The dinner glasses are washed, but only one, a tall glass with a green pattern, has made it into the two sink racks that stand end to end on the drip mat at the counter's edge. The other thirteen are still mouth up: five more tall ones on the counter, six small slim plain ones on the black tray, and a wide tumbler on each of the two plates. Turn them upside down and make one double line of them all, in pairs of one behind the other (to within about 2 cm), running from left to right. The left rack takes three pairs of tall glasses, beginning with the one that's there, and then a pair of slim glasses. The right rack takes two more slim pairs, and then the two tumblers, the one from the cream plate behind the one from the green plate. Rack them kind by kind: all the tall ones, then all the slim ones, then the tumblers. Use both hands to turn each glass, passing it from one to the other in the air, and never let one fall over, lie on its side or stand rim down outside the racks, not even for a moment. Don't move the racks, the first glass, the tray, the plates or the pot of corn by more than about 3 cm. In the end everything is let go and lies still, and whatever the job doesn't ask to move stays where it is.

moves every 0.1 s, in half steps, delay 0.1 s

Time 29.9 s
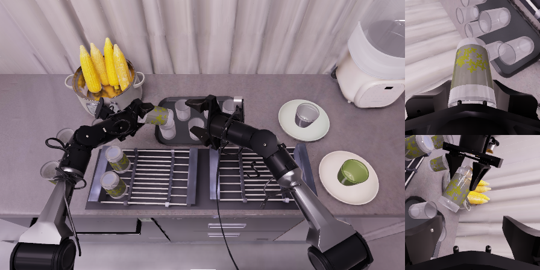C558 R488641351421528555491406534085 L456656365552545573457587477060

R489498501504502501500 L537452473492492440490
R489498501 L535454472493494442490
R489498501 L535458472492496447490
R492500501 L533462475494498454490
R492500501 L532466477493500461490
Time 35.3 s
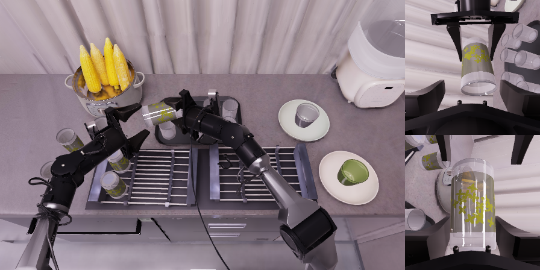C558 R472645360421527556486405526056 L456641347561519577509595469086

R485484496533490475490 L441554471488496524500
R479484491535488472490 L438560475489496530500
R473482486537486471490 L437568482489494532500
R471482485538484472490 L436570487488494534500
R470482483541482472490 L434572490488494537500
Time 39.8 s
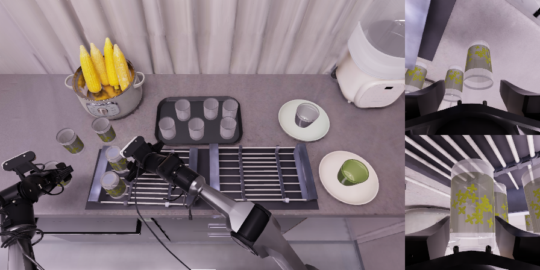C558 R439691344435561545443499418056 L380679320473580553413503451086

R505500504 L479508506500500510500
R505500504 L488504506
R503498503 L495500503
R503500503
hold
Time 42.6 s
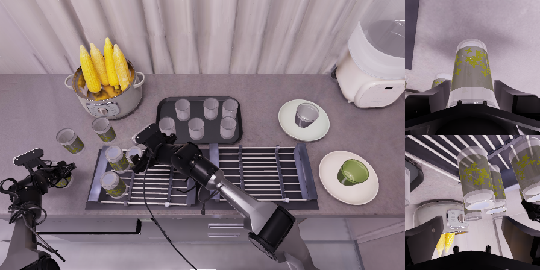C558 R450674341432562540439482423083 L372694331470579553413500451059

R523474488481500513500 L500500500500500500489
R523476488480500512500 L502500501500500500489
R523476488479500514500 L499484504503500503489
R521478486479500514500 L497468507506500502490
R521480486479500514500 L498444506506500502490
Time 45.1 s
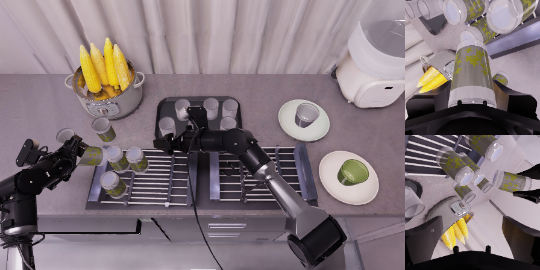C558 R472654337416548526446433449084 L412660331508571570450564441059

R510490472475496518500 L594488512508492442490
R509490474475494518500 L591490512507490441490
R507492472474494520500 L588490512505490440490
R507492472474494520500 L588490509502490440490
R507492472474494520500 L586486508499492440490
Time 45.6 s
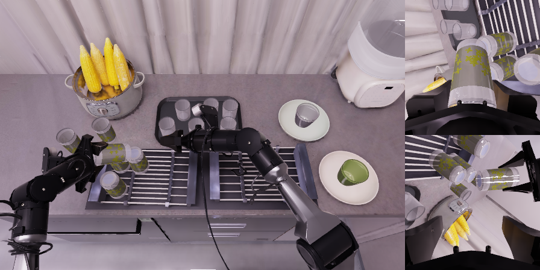C558 R477650335413542525451423458084 L429660331527563573478577440059

R507490472475494521500 L585484507498492439490
R506490471475494521500 L583480503496492438490
R506490471474494523500 L581476499495492439490
R506490471474492523500 L579472497494492438490
R504490470474492523500 L576470495491492438490
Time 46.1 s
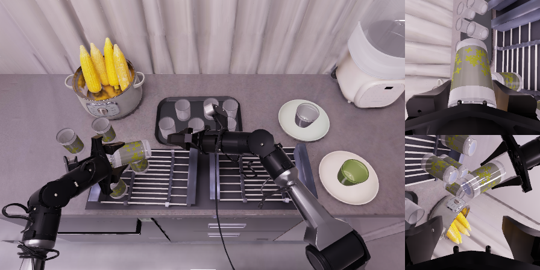C558 R481646333410535525458415468084 L444658330542554573509578438059

R504490470474492523500 L575466494489492437490
R503490471474492523500 L572464491488494439490
R497496475479490519500 L552472496491496454490
R495496475479488519500 L547472497491496457490
R495498475479488519500 L544474497490496458490
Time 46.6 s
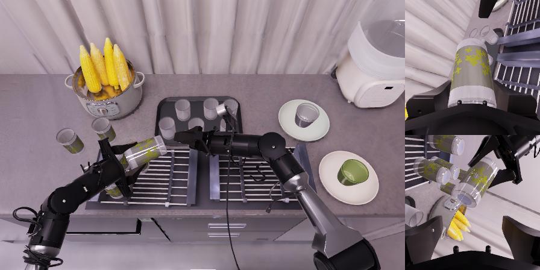C558 R485643331408529525465410475084 L455653328553544573533569435059

R495496475479488519500 L545472495490498458490
R490498477482488516500 L534478496494498467490
R489498478483488515500 L529478496493500471490
R489500478483486515500 L528480497493500471490
R489500478483486515500 L528480497491500472490
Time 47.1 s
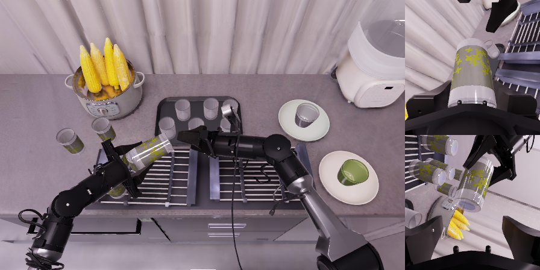C558 R486641330407525526469407479084 L460650326557537573544561434059

R489500478483486515500 L528480497491500472490
R489500476483488515500 L528480497491500472490
R489500476483486515500 L529482496491500472490
R488500477483486515500 L527482496492500475490
R487502481484486513500 L520486498494500479490
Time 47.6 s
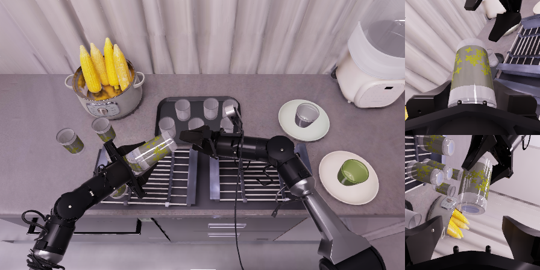C558 R488640330406523526472406481084 L463648325560533573551554433059

R485504480484486513500 L514488501494502485490
R484506482486486511500 L512492502496502486490
R484506482486486511500 L512492502494502488490
R484504482486486511500 L512492502496502489490
R486506486487488510500 L512492502496502489490
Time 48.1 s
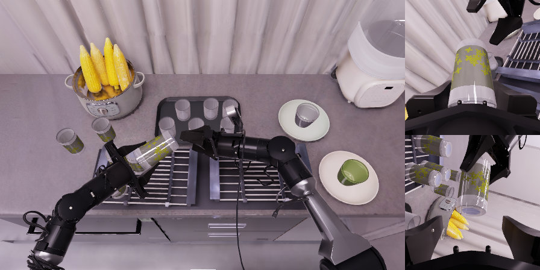C558 R487639328405521524475405483084 L464648325561532573553552433059

R489508491491492505500 L512492502496502492490
R493508497495494503500 L509496502497502495490
R496504499 L506498502
L504500501
hold
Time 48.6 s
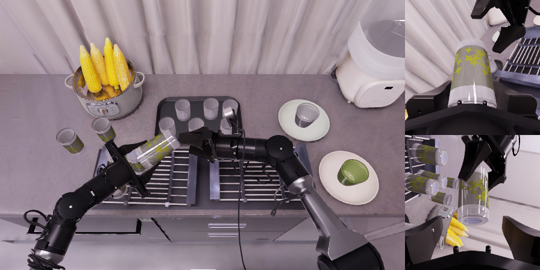C558 R486640327404519519478403486084 L465647326562530573555550433059

hold
hold
hold
hold
hold
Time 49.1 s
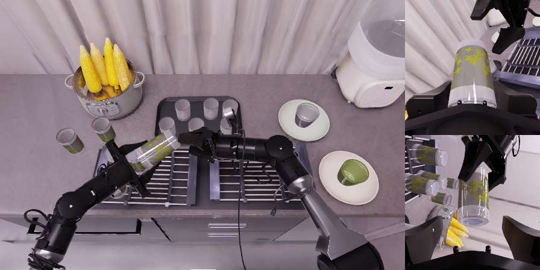C558 R486640327404519519478403486084 L465647325562530572554549432059

hold
R471504504
R443508510
R444506512
R444506512
R447502514
R453500513
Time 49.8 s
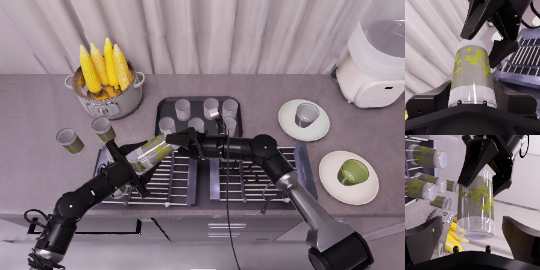C558 R476644329404520518477404486084 L465647325562530572554549432059

R460500511
R477496507
R489492504
R497488500502504501484
R498486499502504501484
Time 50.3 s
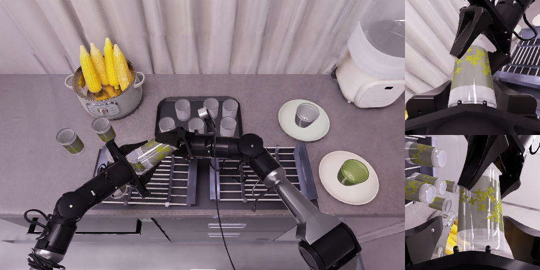C558 R471646331404520518477404487077 L465647325562530572554549432059

R498486499502502501492
R498488496
R500488497
R500490497
R501492498503500500471
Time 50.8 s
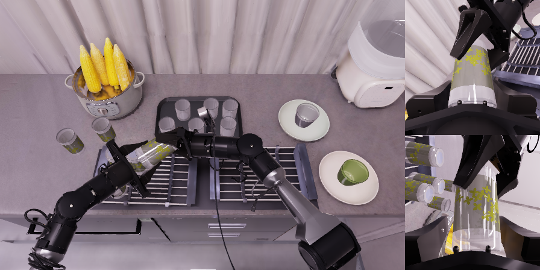C558 R470645331404520519478403488069 L465647325562531572554549432059

R501494498503500500471
R501496498503500500484
R501500498500500500486
R501500498500500500486
R501500498500500500486
L498504499500500500528
L498512499497502503528
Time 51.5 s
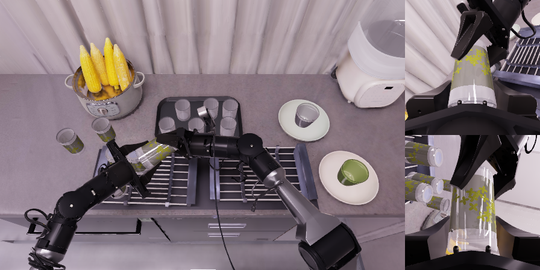C558 R470644331404520519478403487055 L465647325563531572554549432066

R501490498500500503490 L498512499497502503520
R501476496502500507490 L498516499
R501476496502500507490 L489514486495502503500
R501476498502502507490 L477510474495502503500
R502478501506500502490 L464504453493504502500
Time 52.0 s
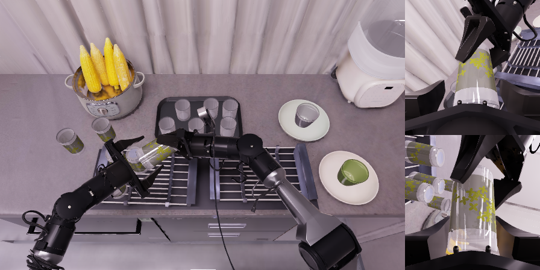C558 R470644330404520519477404486055 L464645324562529573555549433086

R502478501510498498490 L453504441492504504500
R500478500510496498490 L465512451490506502500
R499478504515496494490 L467532468490506515500
R496482505518492491490 L460546486493506525500
R490486502523492488490 L449556502495508537500
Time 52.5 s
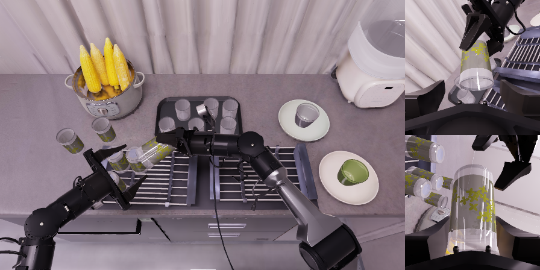C558 R470641330404522518474406476055 L454643316561532573553552433086

R485492503525490485490 L443562516496510546500
R477496500527490483490 L442566530497510549500
R470496496528490481490 L440574542495512550500
R464498494531492481490 L438574548494512552500
R462498493531492481490 L437576549494512552500
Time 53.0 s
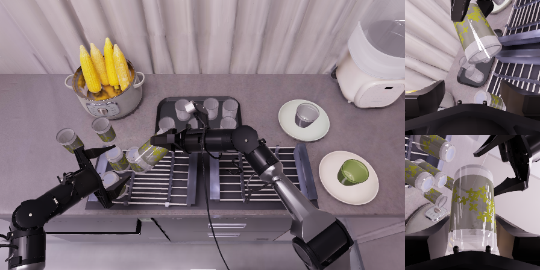C558 R467641329406532514465418455055 L441651321550548572531568434086

R460498496531492481490 L437570546494512552500
R458498497531492484490 L436568544495514550500
R460498498531494484490 L432564543495514550500
R460498501533496485490 L432560540496514553500
R462498503535498485490 L430556536496514553500
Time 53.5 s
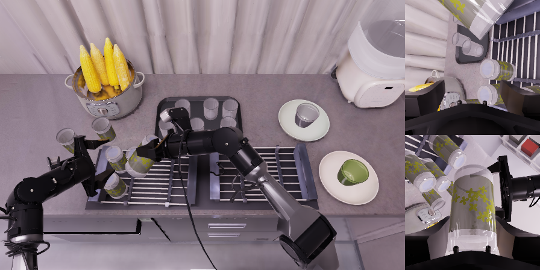C558 R459644325411544511460435435055 L429659330537562569500574433086

R463498504535498485490 L428552532496516553500
R465498505537498486490 L428548529496518553500
R467498506537498486490 L426546525494518552500
R468498508538498485490 L426542522493520553500
R470498509540500486490 L425540519493520553500
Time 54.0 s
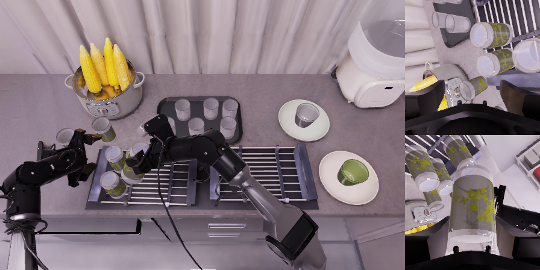C558 R452649321418556513458457420055 L416665337522572566469569435086

R470502512540500486490 L425536516493522553500
R470504512541500484490 L426534515491524552500
R467512515541500484490 L426532515490524554500
R468518518539500483490 L426532515490524554500
R464530522538500485490 L429532512488524552500
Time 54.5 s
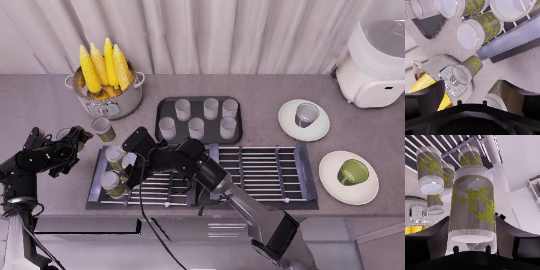C558 R447658319428567519458481411055 L403669342508578562440553441086

R463538527535500485490 L429530512490524551500
R472520529529502493490 L444522509491518539500
R472522531525502497490 L450520508493516538500
R474524533523502500490 L450518508494514536500
R469532534526502500490 L447520511494516539500
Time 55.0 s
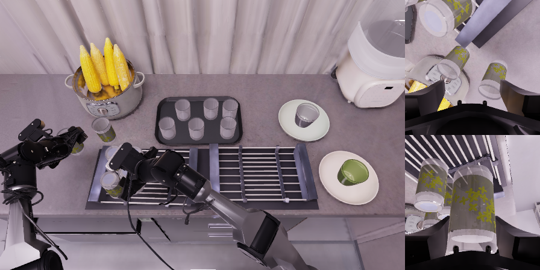C558 R442672319438575522461495408055 L394672345498581558423536448086

R471542533523504503490 L441522516493520546500
R476542532519504508490 L438522519494520549500
R483516530518504512490 L449518512494516542500
R489500527517504511490 L457512509497514536500
R490486522514504511490 L465508505496512530500
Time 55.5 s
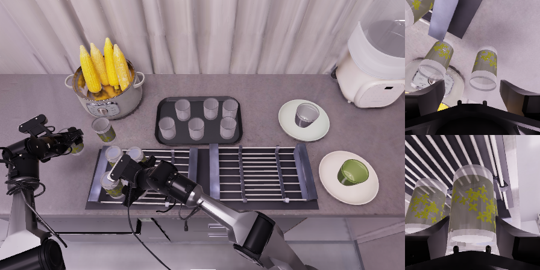C558 R440689320442578523462499408055 L386676349488581557412518456086

R489482520512502510490 L468506505497512529500
R489480520512502510490 L472506503497510526500
R489482520512502510490 L475504503498508524500
R489482520512504510490 L476502501498508522500
R489482520511504509490 L477502500498506522500
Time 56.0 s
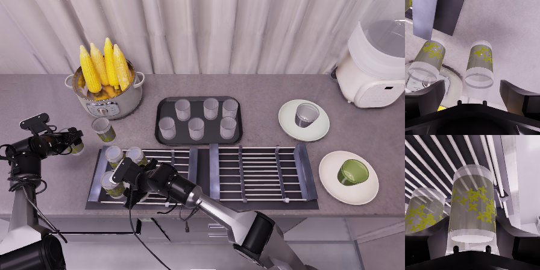C558 R441692319443579521462498407055 L383677351484580557409510460086

R489486520511504509490 L478502498496506520500
R491492518509502508490 L477500497498506522500
R492494517508502506490 L478500498498506519500
R493492518509504505490 L480498496498506519500
R495492519509504505490 L484498495497506516500
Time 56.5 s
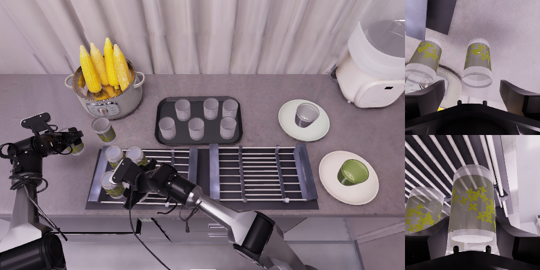C558 R440692319442579521463497407055 L382679352482580557408506462086

R495492519509504505490 L485494493499504514500
R495492519509504505490 L485494493499504514500
R495492519509504505490 L485494493499504514500
R495492519509504505490 L487494494500504513500
R496494515507504503490 L492496494501502508500
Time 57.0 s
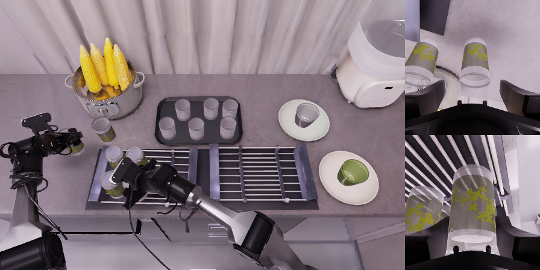C558 R439692320442578522462498408055 L380678352479580557407502464086

R498494509506502502490 L497496495
R499494504 L499498494
R499494502
R500494500
R500494500
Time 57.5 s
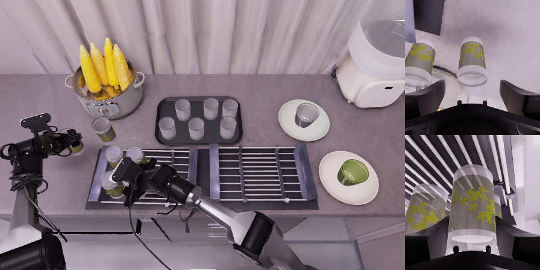C558 R439693321441577525461500408055 L380678351478579557407500464086

R500494500
R500496500
R500496500
R500496500
R500496500
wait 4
R500498500500500500516 L492522519
R500496500499500502516 L484544539
R500498500500500500511 L482556547
L481564549
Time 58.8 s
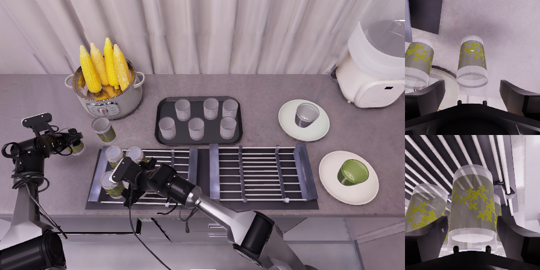C558 R439692321441577525461500408069 L379681354478579558407500464086

L481560549
R504490498 L483546543
R507480498 L484538536
R513462493 L490518522
R520450491 L491502514
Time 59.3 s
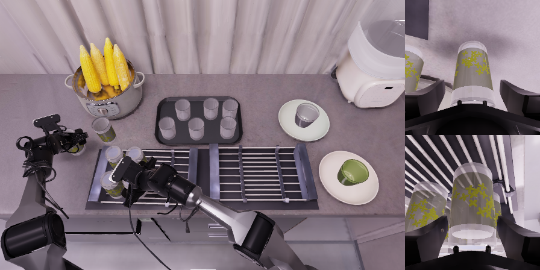C558 R440690321441577525461500408069 L376695362478580556407500464086

R528444494494502501500 L494494508502500501495
R531444497491504505500 L495490506502500501495
R535450505487506507500 L496492505502500501492
R534456509482508509500 L497494503502500501495
R534464512480508509500 L497496500502500501492
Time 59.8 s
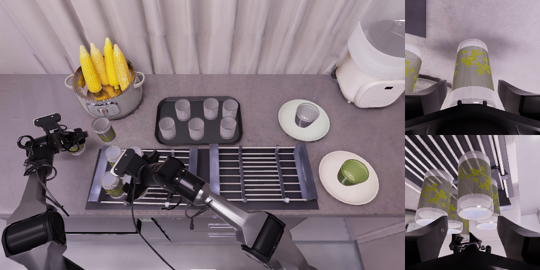C558 R445677321438575524459496409069 L375694363478579557407500464077

R533466514478508511500 L497498500500500500494
R531468512477508512515 L499498502500500500492
R528468513476510514515 L499498502500500500494
R527470511477510515507 L498500499500500500478
R527472511476510517500 L500502497500500500480
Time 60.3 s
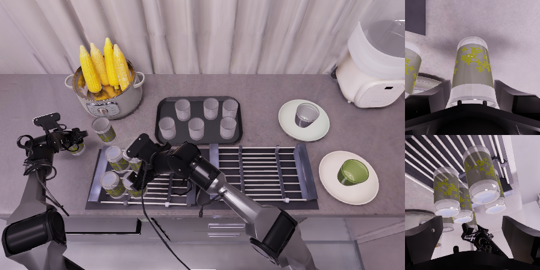C558 R451669325433572521454482413084 L375693363478579557407500464061

R525476510476508517500 L500502497500500500487
R525484510475508515500 L500502497500500500487
R524488509475508515500 L499486502502500501487
R522490508473508514500 L497468503506500502490
R521490506475508515500 L497444503
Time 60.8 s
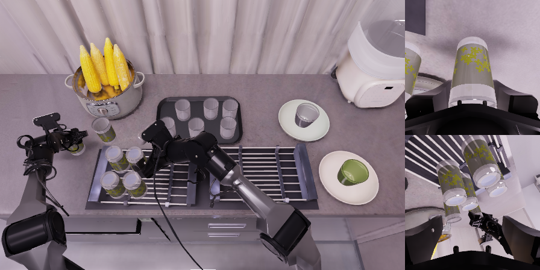C558 R457662329427566519451468419084 L375693363478579557407500464061

R519488505475506515500 L499420502506500502490
R519490505473506517500 L513402493510494490490
R518490507473506517500 L529396480512488479490
R510500500478504511500 L525420482512488479490
R508500499478504511500 L536426478514486473490
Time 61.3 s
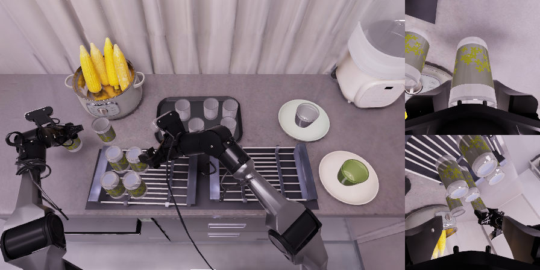C558 R462657332422560517450456426084 L377681361481580557408507460061

R510500498477504512500 L544426474514484467490
R507502498478502511500 L540436479513486472490
R510500500477504512500 L550434476514484467490
R512498502476504514500 L559432475516482461490
R507502498477502512500 L549444481514486467490
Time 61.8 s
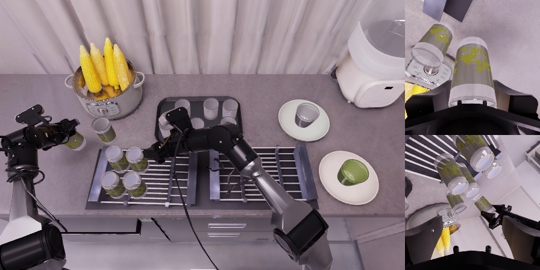C558 R465654333419556517449448431084 L384672356489579560416525451061

R508500499477502512500 L562448484512488463490
R511500499476502514500 L573452487513486459490
R514498499473504517500 L590456491515484450490
R517496498471504517500 L599458498516484446490
R514496499472504519500 L604466502513486443490
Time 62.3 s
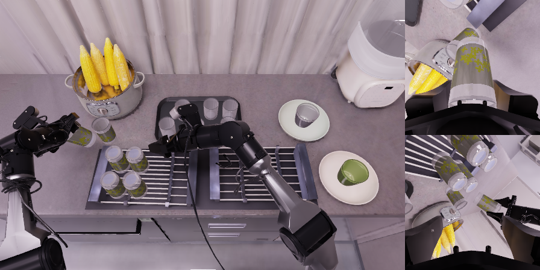C558 R469652334416551516451438439084 L397663352501576565432548445061

R514496499472504519500 L603472506511486442490
R513498497472504519500 L604478505510488444490
R514496499472504519500 L603480503508486442490
R511496499472504519500 L602480501507486441490
R511496499471502520500 L602482498505486440490
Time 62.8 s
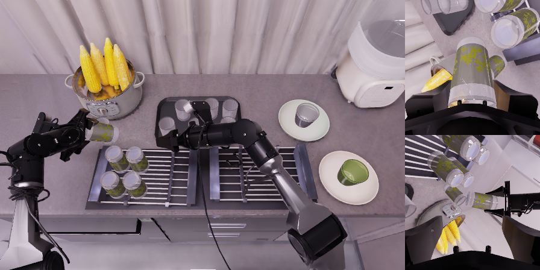C558 R474648335412545517453429448084 L415661352519570568457569441061

R511498499471502520500 L602482492504488438490
R511498499471502520500 L600482491502488437490
R511498496471502520500 L598478487499488438490
R509498495471502520500 L597476486496488438490
R508498496470502522500 L594474483495490437490
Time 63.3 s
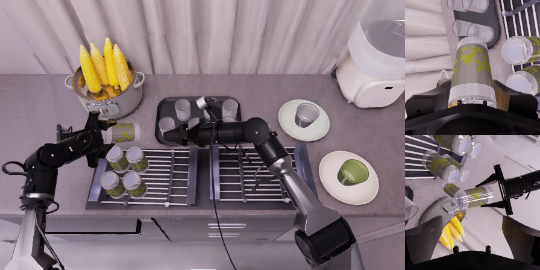C558 R479645336410539518457420458084 L433660348535562571488578438061

R510498498470500522500 L593474480495490437490
R510498498470500522500 L590470478493490435490
R508498496471500523500 L587468478490490436490
R507498495471500523500 L583466477490490436490
R507498495471500523500 L580464475488492436490
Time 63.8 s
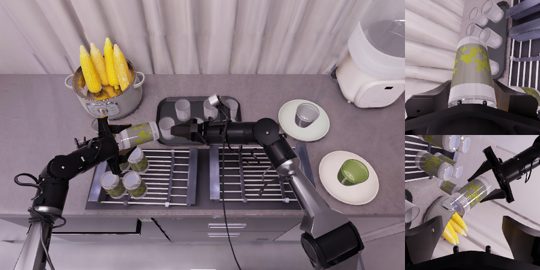C558 R483643337407531520464412468084 L448656343549550572519574436061

R501500496475496518500 L559472484491494451490
R501500496475496518500 L554474484491496454490
R499502494475496518500 L551476485490496456490
R501504493475496518500 L551476485488496454490
R496504492479494516500 L540480489491498464490
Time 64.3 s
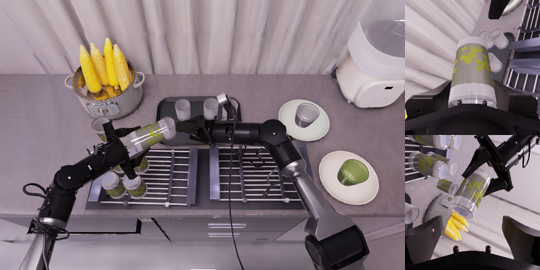C558 R485641338406527522468408476084 L457652339556540573539565435061

R495504493480492515500 L536480491490498468490
R495504493481492513500 L533482491490500471490
R493506492481492513500 L533484491488500470490
R495506491480492515500 L532486490490502471490
R492506491480492515500 L530486491490500471490
